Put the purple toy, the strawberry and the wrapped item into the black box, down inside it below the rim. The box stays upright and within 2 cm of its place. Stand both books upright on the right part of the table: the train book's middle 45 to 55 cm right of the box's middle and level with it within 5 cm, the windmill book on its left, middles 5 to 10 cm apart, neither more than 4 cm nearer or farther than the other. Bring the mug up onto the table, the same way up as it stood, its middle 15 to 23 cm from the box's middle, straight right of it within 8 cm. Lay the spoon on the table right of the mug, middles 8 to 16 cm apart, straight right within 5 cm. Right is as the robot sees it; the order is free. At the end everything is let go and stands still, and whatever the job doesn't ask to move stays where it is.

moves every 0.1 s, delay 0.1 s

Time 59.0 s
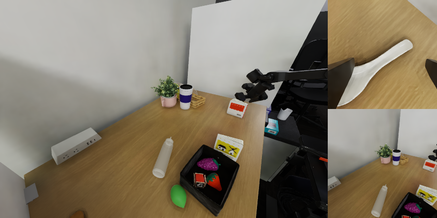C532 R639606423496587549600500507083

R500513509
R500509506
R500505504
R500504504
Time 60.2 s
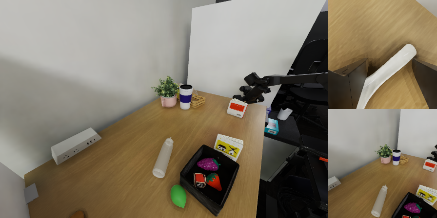C532 R638612426496587550600501507052

R500501500500500500490
R500500500500500500490
R500500500500500500490
R500500500500500500490
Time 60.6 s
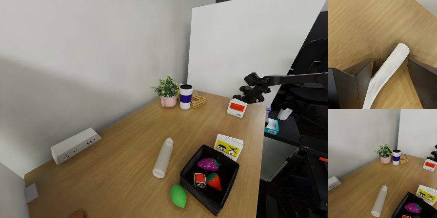C532 R638612426496587550600501507032

R500500500500500500490
R500501500500500500490
R500500500500500500490
R500501500500500500495
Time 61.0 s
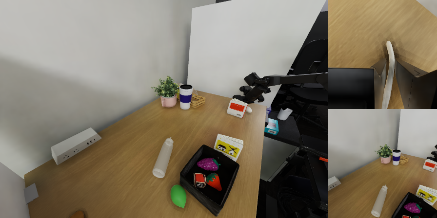C532 R638612426496587550600501507013

R500499501500500500493
R500499500500500500496
hold
hold
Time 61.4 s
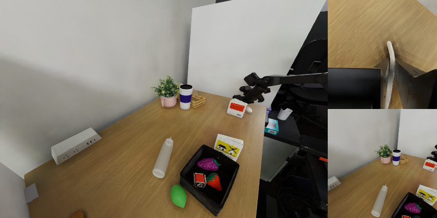C532 R638612426496587549600501507005

R500493500501500500505
R500487500502500500500
R500485500502500501500
R500485499502500501500
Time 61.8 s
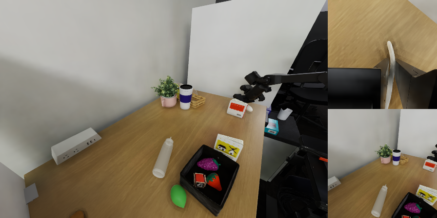C532 R638609426495586551600501507004

R500485499502500501500
R501485499502500500500
R500485500503500501500
R500485500
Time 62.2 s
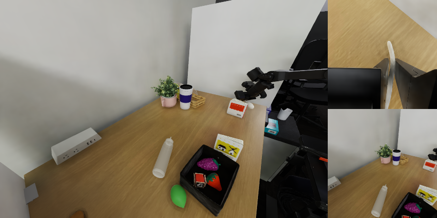C532 R638603426495584554600502507004

R500491499
R500495500
hold
hold
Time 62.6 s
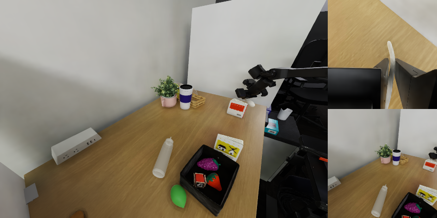C532 R638600427494584555600502507004

hold
R488482491501495498500
R463445470503483494500
R445417450504473491500
R454426452504476492500
R480465475502489496500
